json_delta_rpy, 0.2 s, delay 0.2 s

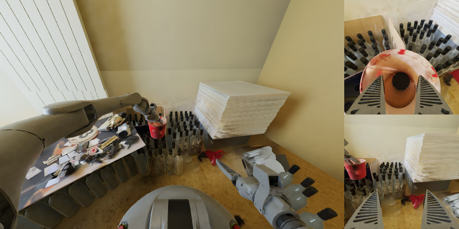R 335 -261 165, 94 -1 -35, -1 -100 1, 119. L 771 160 101, 58 -16 -80, -26 -97 0, 93. Base. Camera 35 27 601, 87 0 -49, 0 -100 0

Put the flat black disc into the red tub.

{"left": {"position": {"x": -13.1, "y": 2.7, "z": 44.2}, "rotation": {"roll": -0.1, "pitch": 0.0, "yaw": 0.1}, "grip": 0.78}}
